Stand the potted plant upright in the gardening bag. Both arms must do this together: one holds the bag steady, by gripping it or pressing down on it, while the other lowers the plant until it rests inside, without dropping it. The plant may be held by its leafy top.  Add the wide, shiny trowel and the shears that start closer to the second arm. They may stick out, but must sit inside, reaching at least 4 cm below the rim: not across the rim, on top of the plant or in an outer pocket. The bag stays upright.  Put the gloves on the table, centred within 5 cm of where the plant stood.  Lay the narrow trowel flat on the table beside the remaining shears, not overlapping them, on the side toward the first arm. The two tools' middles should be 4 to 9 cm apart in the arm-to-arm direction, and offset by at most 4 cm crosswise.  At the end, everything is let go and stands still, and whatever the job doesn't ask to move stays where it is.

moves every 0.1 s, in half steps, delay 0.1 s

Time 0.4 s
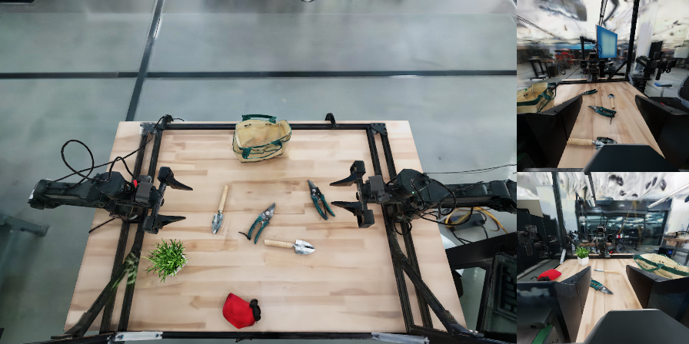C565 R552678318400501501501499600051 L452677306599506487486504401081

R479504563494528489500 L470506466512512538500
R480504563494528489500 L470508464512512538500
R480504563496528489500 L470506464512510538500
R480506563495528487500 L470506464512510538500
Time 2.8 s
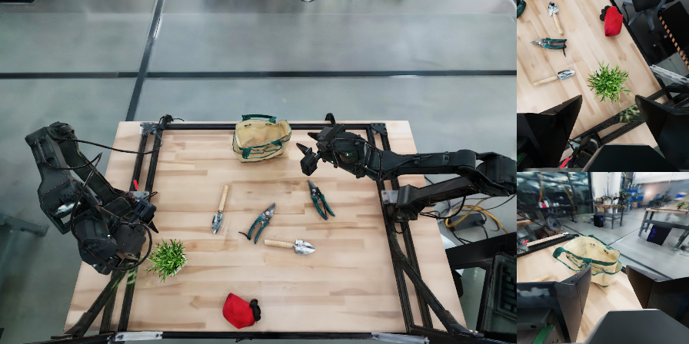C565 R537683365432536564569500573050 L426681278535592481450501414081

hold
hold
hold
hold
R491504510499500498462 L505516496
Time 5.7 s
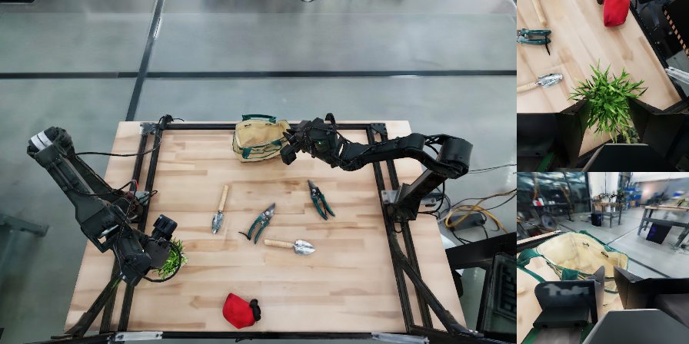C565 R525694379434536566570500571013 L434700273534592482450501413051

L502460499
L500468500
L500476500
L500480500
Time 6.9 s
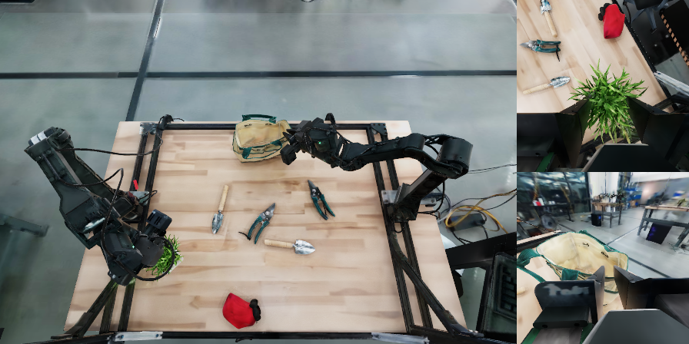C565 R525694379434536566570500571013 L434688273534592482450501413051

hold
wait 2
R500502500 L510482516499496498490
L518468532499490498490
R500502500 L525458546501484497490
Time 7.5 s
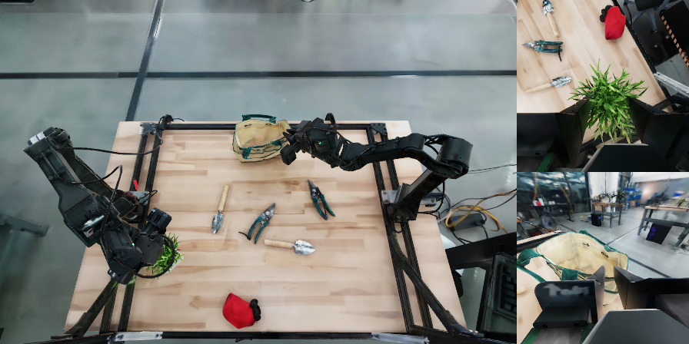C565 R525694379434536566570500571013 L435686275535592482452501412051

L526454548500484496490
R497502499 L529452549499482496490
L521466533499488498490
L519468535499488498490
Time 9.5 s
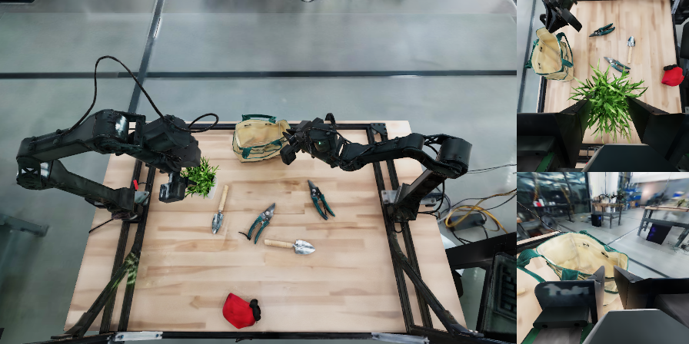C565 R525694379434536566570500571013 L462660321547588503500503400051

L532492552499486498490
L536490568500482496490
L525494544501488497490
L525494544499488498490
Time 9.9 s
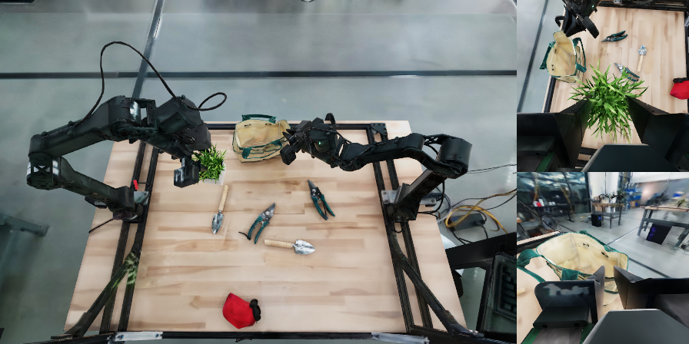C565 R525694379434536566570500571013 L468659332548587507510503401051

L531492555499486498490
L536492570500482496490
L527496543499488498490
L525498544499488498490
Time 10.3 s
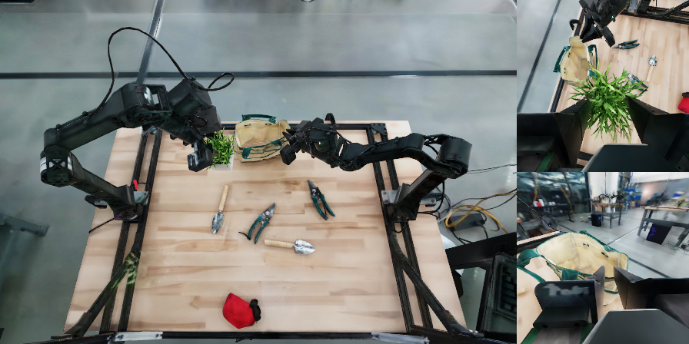C565 R525694379434536566570500571013 L474657342549586512520502402051

L531496555499486498490
L536494568500482496490
L525498546501488497490
L525498544501488497490
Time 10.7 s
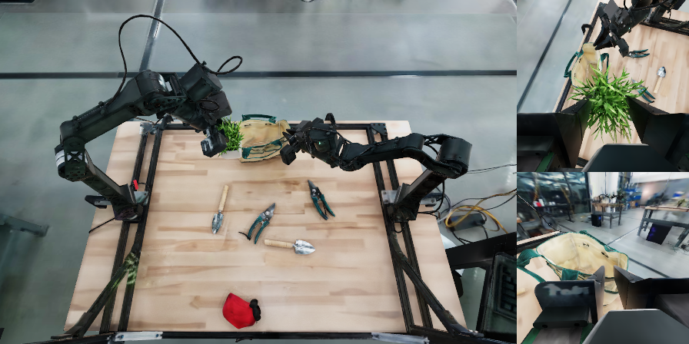C565 R525694379434536566570500571013 L480657353549585516529502404051

L531498555499486498490
L536498568499482498490
L525498546499488498490
L525504544499488498490
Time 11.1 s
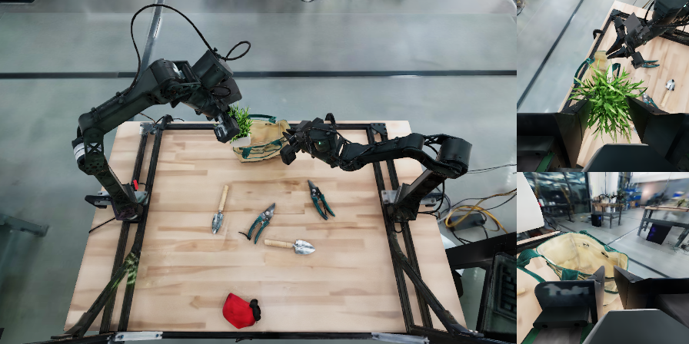C565 R525694379434536566570500571013 L485657364549585521538501408051

L531510555500486500490
L533510560499484498490
L531532548497488503490
L527548539496490506490
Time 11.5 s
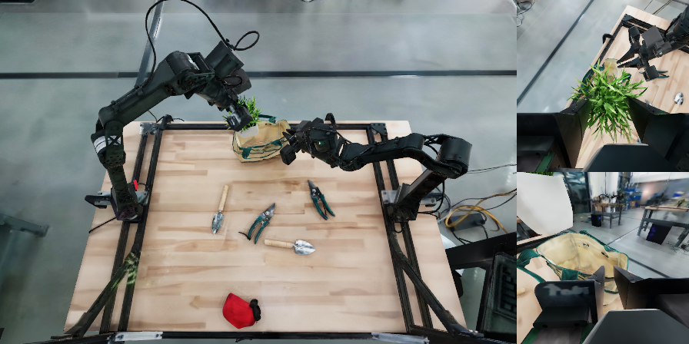C565 R525694379434536566570500571013 L491659373547585525546501411051

L517536522496496506490
L510544509496498506490
L508558505495500508490
L508560505493500511490
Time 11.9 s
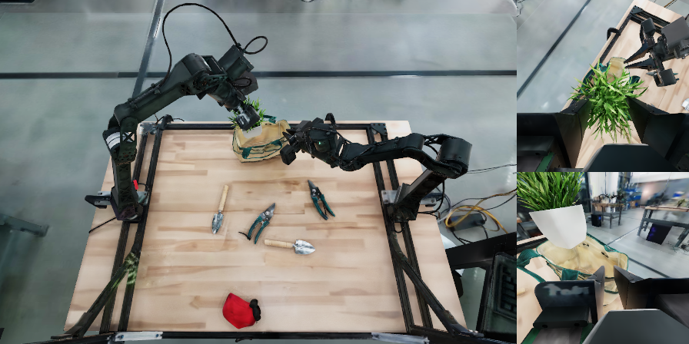C565 R525694379434536566570500571013 L494668378542587524549500413051

L508560505495500510490
L508566505495500510490
L508564504495500508490
L506564504494500507490
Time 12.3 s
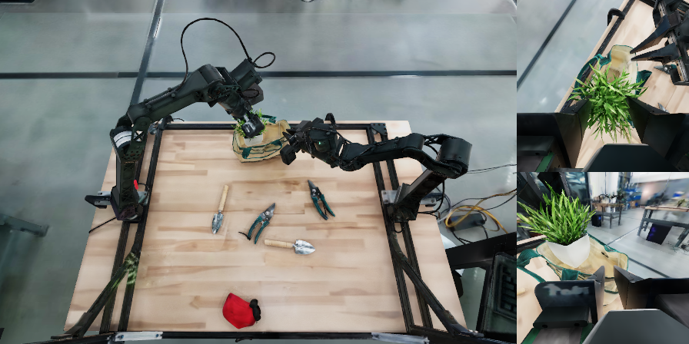C565 R525694379434536566570500571013 L496681378536591520549500413051

L503566503498500505490
L503562503498500505490
L503552501
L500540500
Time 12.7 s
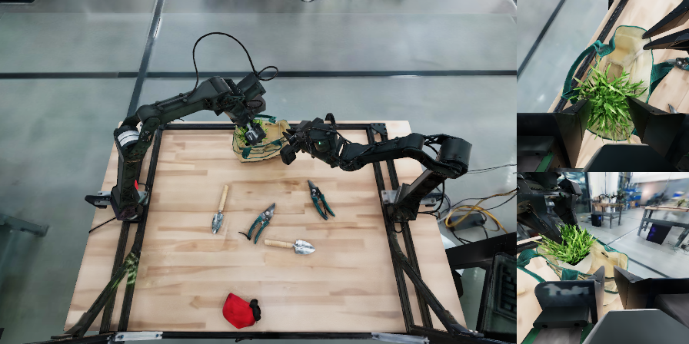C565 R525694379434536566570500571013 L497693379533593518549500413051

L498536501
L500528500
L500520500
L500516500
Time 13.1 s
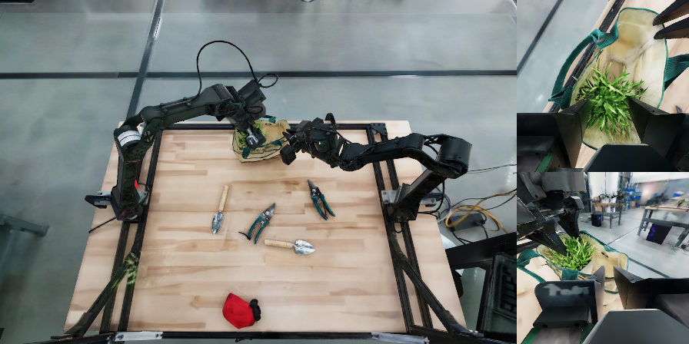C565 R525694379434536566570500571013 L497699379533593518549500413051

L500512500
L500510500
L499514498
L500512500
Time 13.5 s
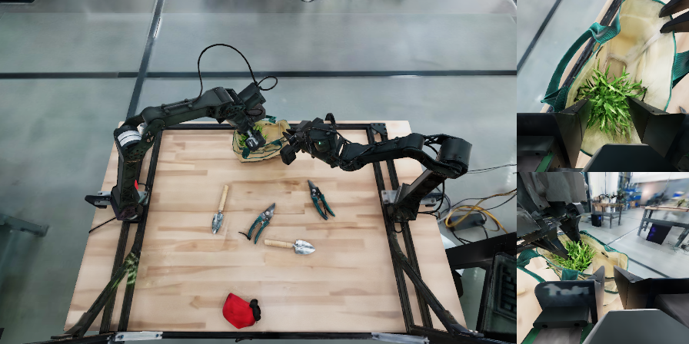C565 R525694379434536566570500571013 L496701379533593518549500413051

L499510503
L498512501
L499508498
L497508499
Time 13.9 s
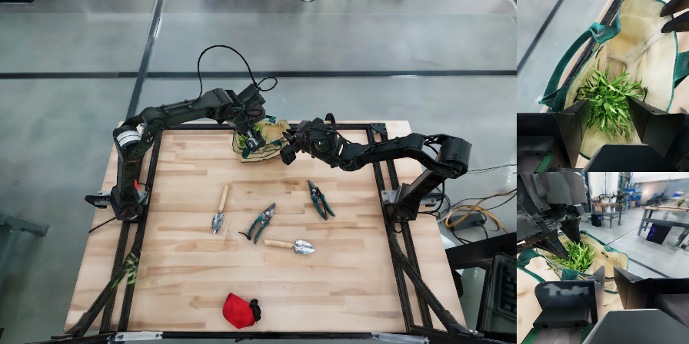C565 R524694379434536566570500571013 L497702379534592519549500413051

L498508501
L498506501
L497506499
L497508499
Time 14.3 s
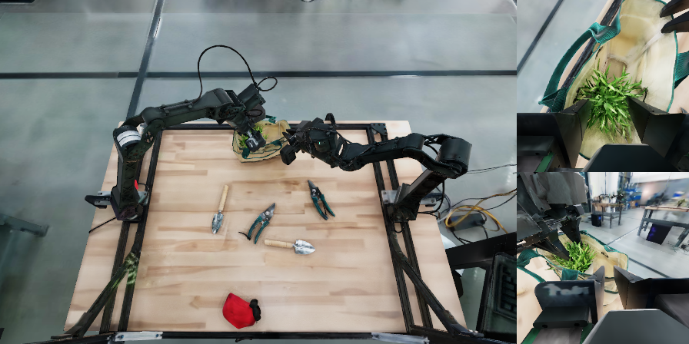C565 R524694379434536566570500571013 L497702379534592519549500413051

L497508499
L497506499
L497508499
L500508500
L497508499
L497506499
L497506499
L498506501
L500506500
L498506501
L497508499
L497508499
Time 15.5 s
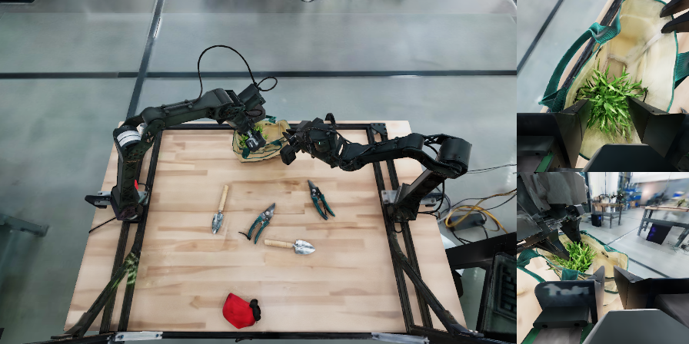C565 R524694379434536566570500571013 L497702379534592519549500413051

L497506499
L499504498
L499506498498500501514
L497506499498500501510
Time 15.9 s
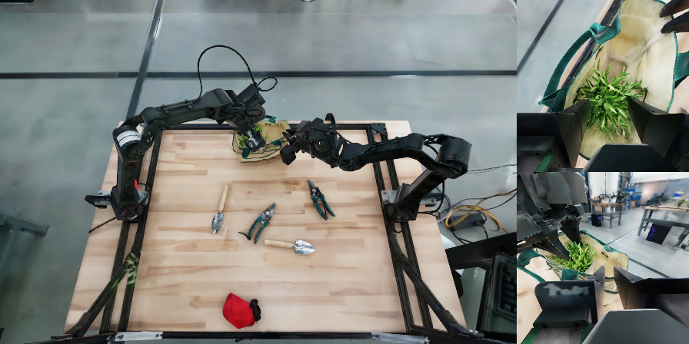C565 R524694379434536566570500571013 L497702379534592519549500413051

L499506498500500500509
L498504501
hold
hold
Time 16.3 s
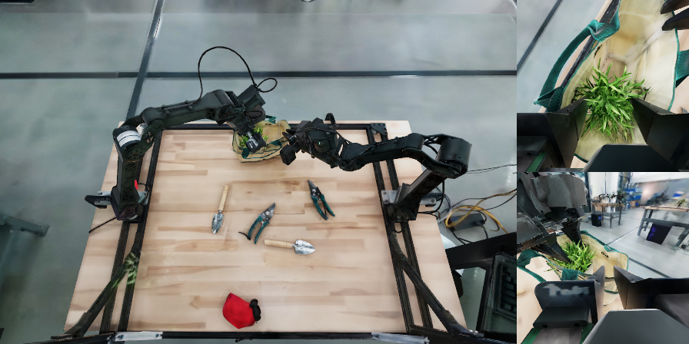C565 R524695379434536566570500571013 L497703378534592519549500413059

hold
hold
R502498499
R503496497
R503498497
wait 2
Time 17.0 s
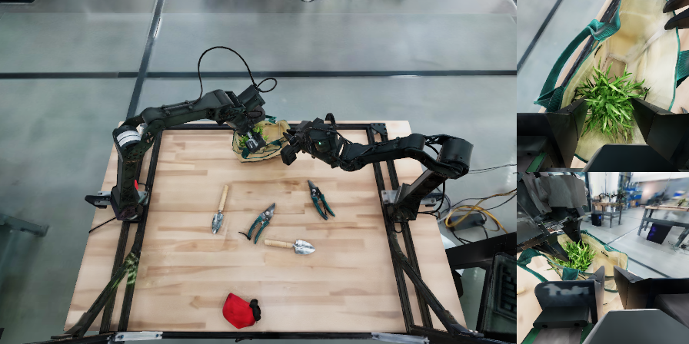C565 R525694379434536565570500571013 L497703379534592519549500413059

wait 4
R509480490
R520460480499498498500
R524456472504492494540 L500498500
R522460473507488491540
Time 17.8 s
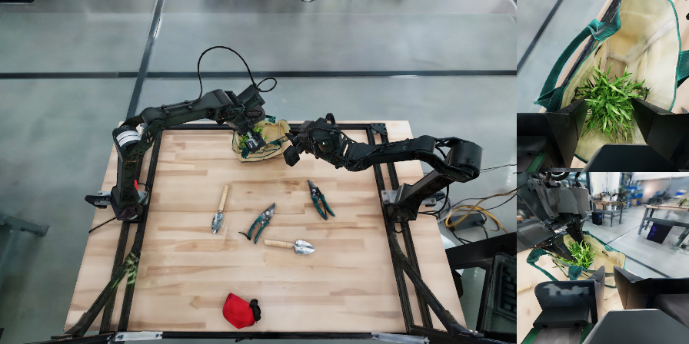C565 R527691376434538565569499572019 L497703379534592519549500413059

R519474470512480485537 L499488498
R516486468514476480517 L497480499
R516492468518472479507 L497466497
R514492469518472479500 L497458497
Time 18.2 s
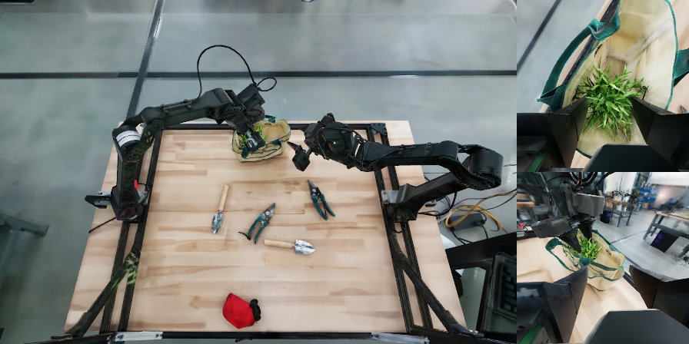C565 R531687370430541558558486580061 L496701378533593518549500413059

R516494468517472477500 L496452495
R516494468517470477500 L496452495
R516496468517470477500 L495450493
R514496469517470477500 L493452494500500500500
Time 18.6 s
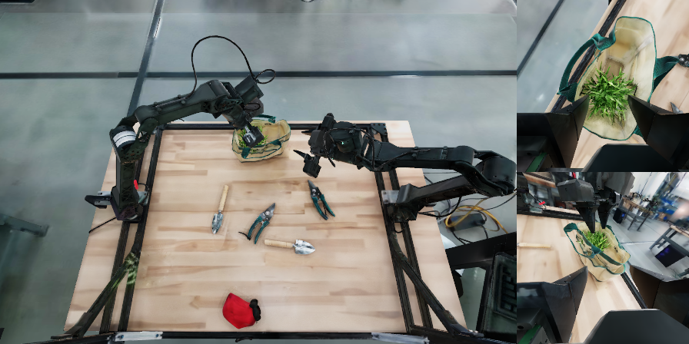C565 R534686363426547548536468588062 L495693378533593518549500413059

R514496469517470477500 L491458488498496501500
R515498471517470477500 L489462483
R513500472518472479500 L488472474496492501486
R513504472518472479500 L487476471496490501486
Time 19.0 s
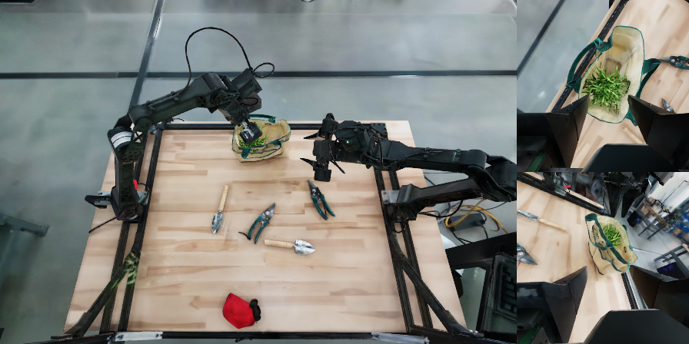C565 R537687357426555538511454588062 L493685375532593518551499414057

R513508472517470477500 L482482464495486504490
R513510472517470477500 L480488458495484504500
R514510474518470479500 L479496454493484505500
R514512474518472479500 L480500456492484503500
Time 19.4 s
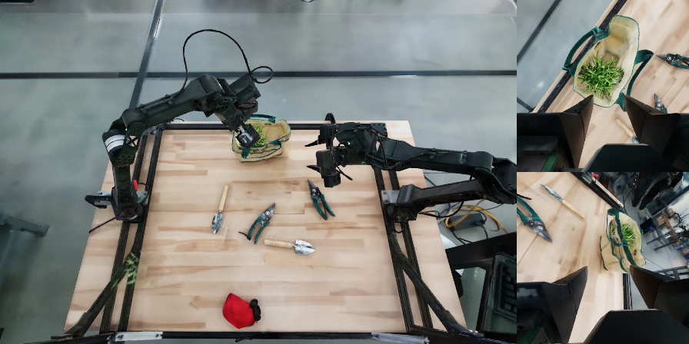C565 R540689351429564529485445582062 L489683368527595518559498419046

R514512474517472477500 L480504458492484503500
R513512472517470477500 L482508458493482505500
R514512474517470477500 L482514458493482505500
R514512474518472479500 L483516459495484504500
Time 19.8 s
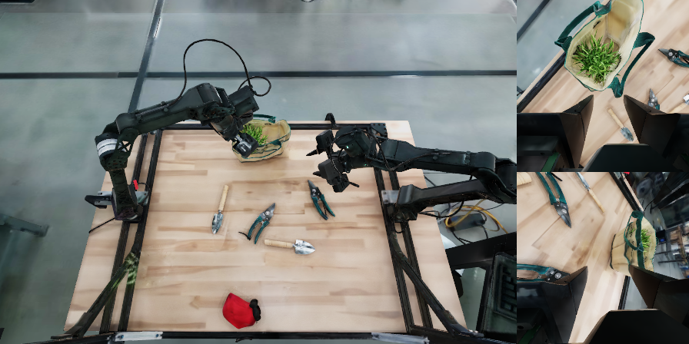C565 R543693346435572522459441570062 L485684360521596516568497427046

R514510474518470479500 L484520461495484504500
R514512475517470477500 L484522461492484503500
R514512475517472477500 L484526461492484503500
R514512474517472477500 L484528461493482505500
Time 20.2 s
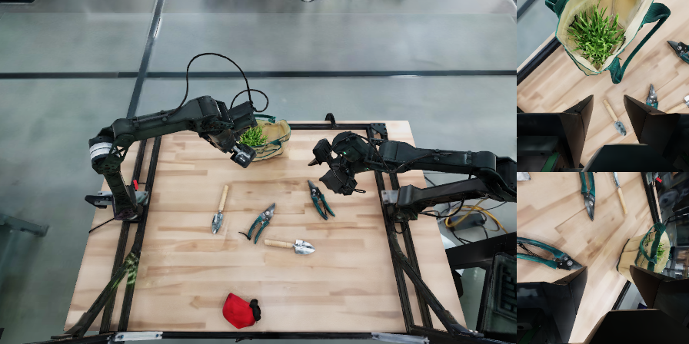C565 R546696340443580518437443552062 L481689352515598514577497436046

R514512474518472479500 L484526461493482505500
R514512475518470479500 L484526461492484503500
R514514474517470477500 L484526463492484503500
R513512476517472477500 L484526463492484503500
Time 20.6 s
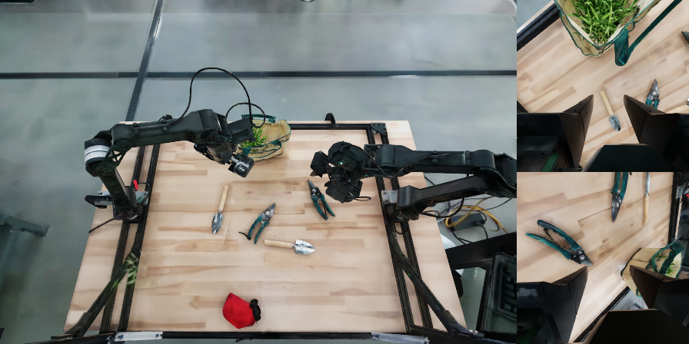C565 R549700334453587517419450531062 L478695345510599512584498446046

R513514476519472476500 L484526461493482505500
R513512476518472479500 L484526461493482505500
R512512474518470479500 L484526461493484505500
R514514474517470477500 L484526463492484503500
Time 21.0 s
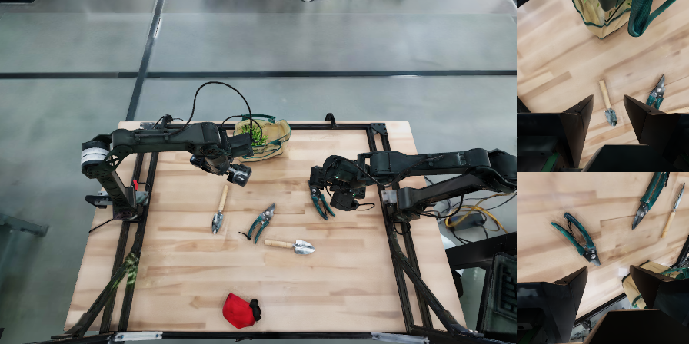C565 R552703329465592519408463509062 L474700338505600508590499456046

R514512474517470477500 L484528461492484503500
R514512475517472477500 L485526461492484503500
R513512478516474479500 L485524465493484505500
R508510482513478483500 L487520471494486502500
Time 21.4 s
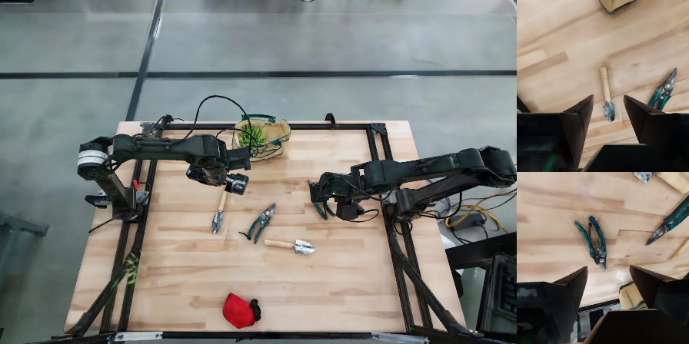C565 R556706323476594523403479486062 L470706330501600504594500467046

R505506485510482486500 L491516476496490501500
R503502490506490493500 L496508484498494501500
R503502490506490493500 L498504488498494501500
R505504490507488491500 L498506488496496500500
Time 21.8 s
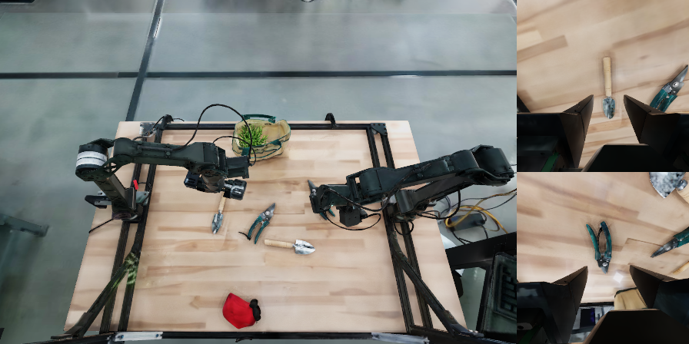C565 R558708320482595527404489474062 L468709326499600502596502473046

R504504488507486491500 L497508486496496501500
R501502491506488493500 L498506488
R502502493504492494500 L498504490498496501500
R502502493504492494500 L500504494
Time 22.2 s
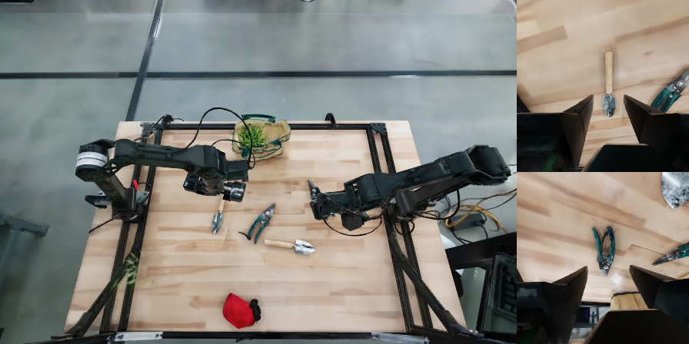C565 R559710318486595529406497466062 L468710324498600500597502476046

R502502493506492493500 L500502496
R502502493506492493500 L500502494499498498500
R500500494503494497500 L500500494
hold
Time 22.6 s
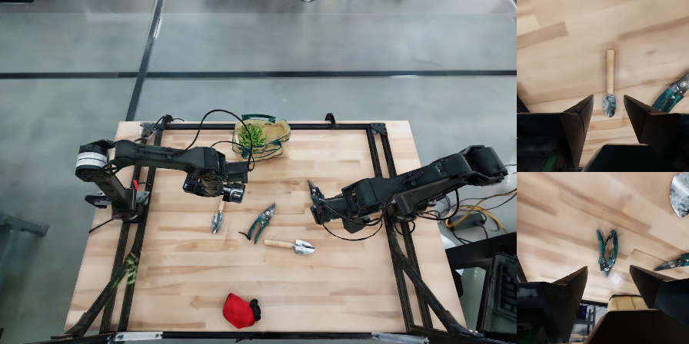C565 R560711317489594532408503461062 L467711324497600500597503478046

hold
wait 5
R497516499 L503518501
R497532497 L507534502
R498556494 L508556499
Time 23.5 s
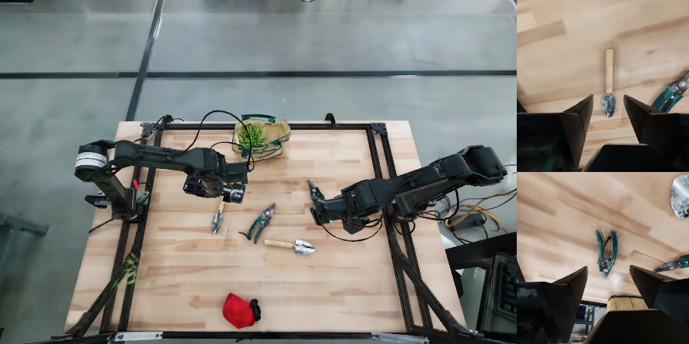C565 R559712317489594532408503460062 L468713323498600500597502478046

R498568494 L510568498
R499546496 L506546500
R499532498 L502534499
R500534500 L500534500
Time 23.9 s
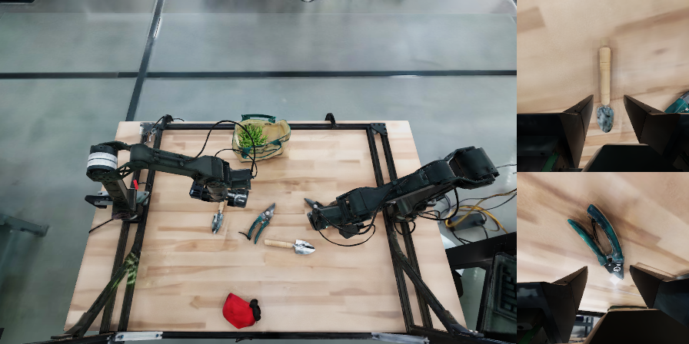C565 R559722316488594532409502460062 L469723323499600500597501478046

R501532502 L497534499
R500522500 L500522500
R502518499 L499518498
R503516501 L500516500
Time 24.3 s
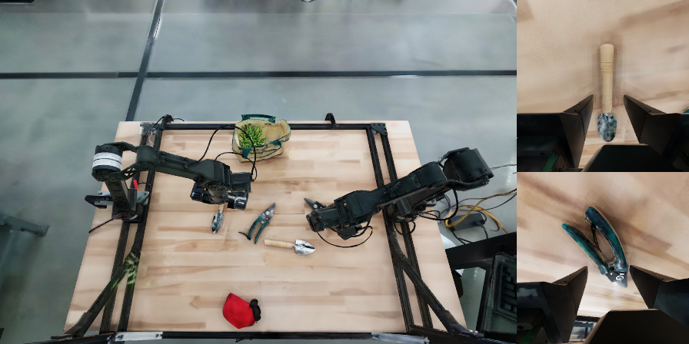C565 R559728316489594532409503460062 L469729323498600500597502478046

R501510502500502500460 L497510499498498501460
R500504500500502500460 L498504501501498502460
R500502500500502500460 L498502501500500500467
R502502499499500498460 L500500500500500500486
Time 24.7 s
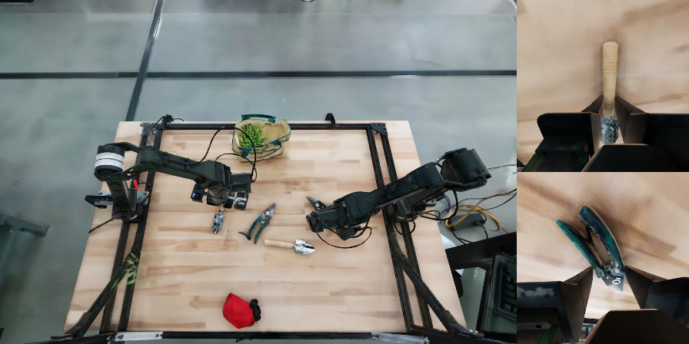C565 R559729316489594532408503460046 L469730323498600500598502479015

R503502501499500498460 L499500498500500500485
R501502502500500500460 L499500498500500500485
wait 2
R502488499 L499482498
R502474499 L499464498
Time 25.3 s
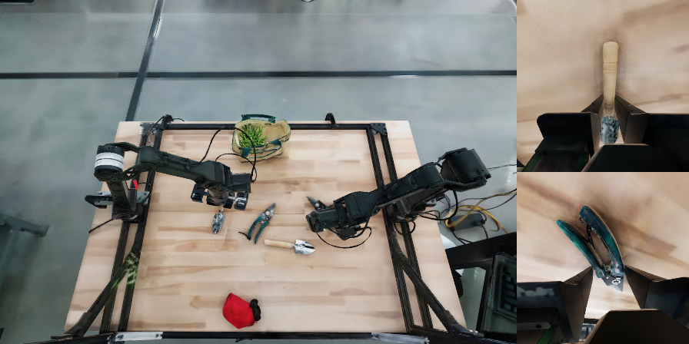C565 R559729316489594532408502460046 L469730323499600500598501479015

R498440501 L502446499
R500416500 L498438501
R497432499 L500460500
R500464500 L500486500
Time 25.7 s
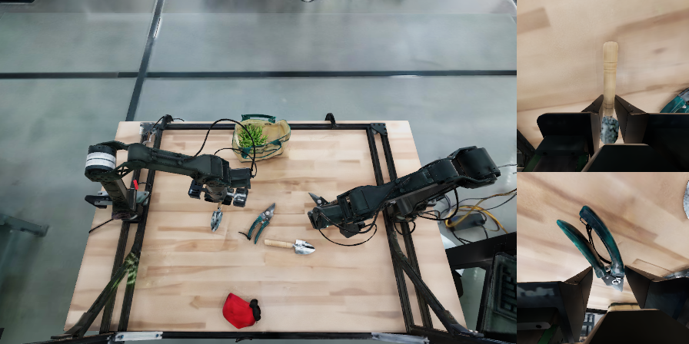C565 R559718316489594532408503460046 L469720323498600500598502478015

R497484499
R500486500
R498488501
R498488501
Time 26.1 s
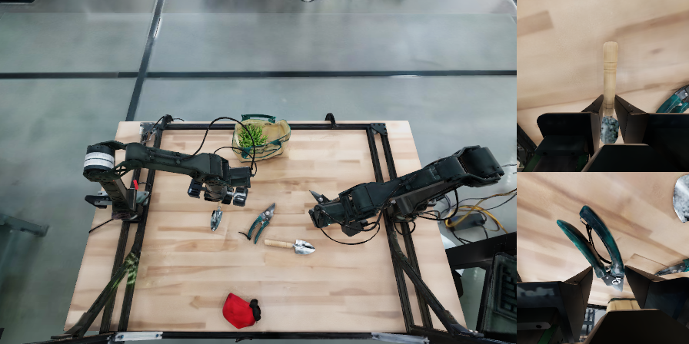C565 R559714316489594532408503460046 L469719323498600500598502478015

R499488498
R500488500
R500492500
R498496501
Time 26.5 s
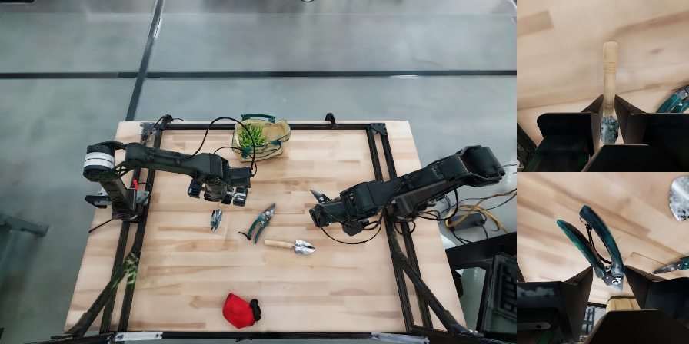C565 R559712316489594532408503460046 L469719323498600500598502479015

hold
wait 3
R501514497 L510502498500506500490
R499528498 L519502495500512500490
R502552499 L536506487501524502490
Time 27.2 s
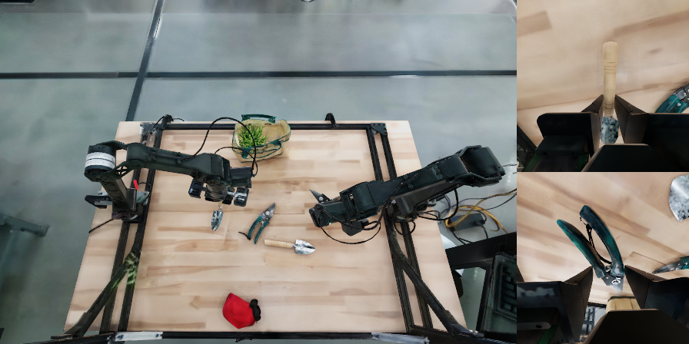C565 R559713316489594532408503460046 L470719323498600500597501477015

R502566499 L549508482500534500490
R502546499 L531506486500522500490
R500530500 L530506489500522500490
R500530500 L543508484500528500490
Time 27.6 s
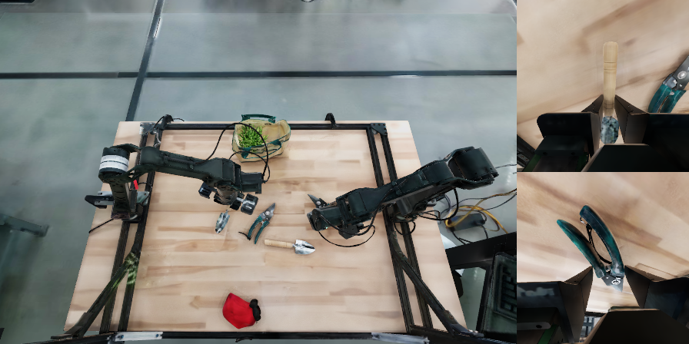C565 R559723316489594532408503460046 L478720320498600500592502460015

R503530501 L554510480500536500490
R500520500 L553510481500536500490
R500516500 L534524488499524503490
R503516501 L519536493500514500490
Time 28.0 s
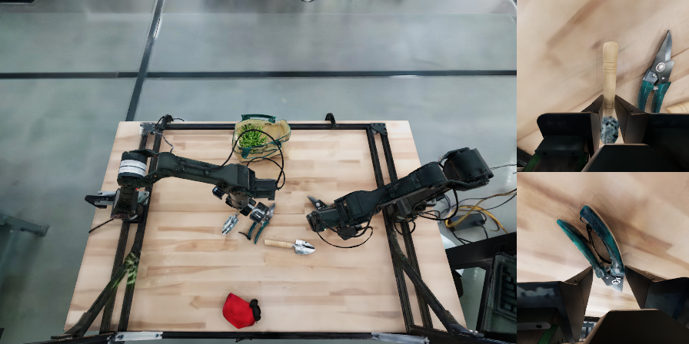C565 R559728316489594532408503460046 L487723316498600500581501441015

R503510501499502498519 L504534499
R500504500499502498519 L502524499
R500500500500500500517 L500516500
L497518499
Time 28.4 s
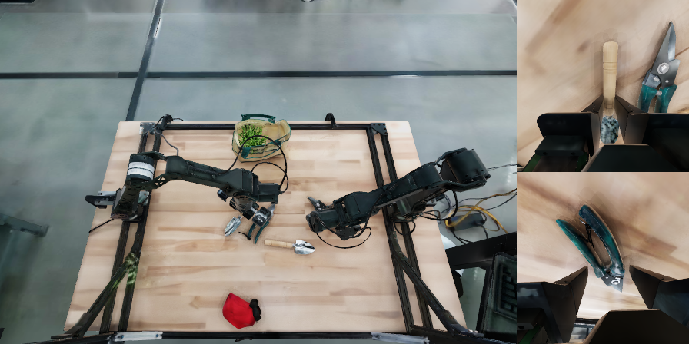C565 R559729316489594532408503461062 L489728316498600500578501438015

R504476499 L497510499501500502519
R502448499500498500500 L498504501501500502519
R511442490500486500500 L500500500500500500516
R521454482499474498500
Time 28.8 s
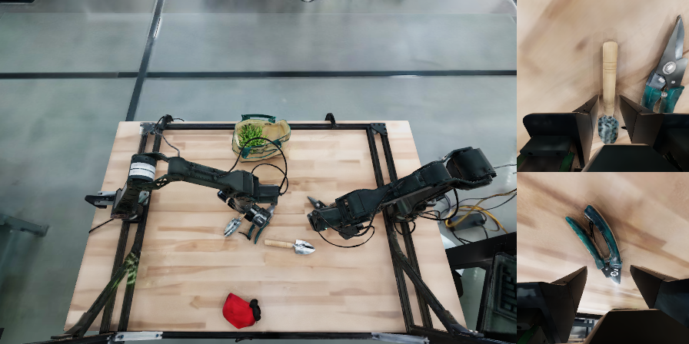C565 R560723315489594532409503459063 L489730316498600500578502438031

R523462475500468500500 L500472496
R526464473500466500500 L499444492498504501500
R523470476500470500500 L502438470499510498540
R521474482499474498500 L502450448499516496540
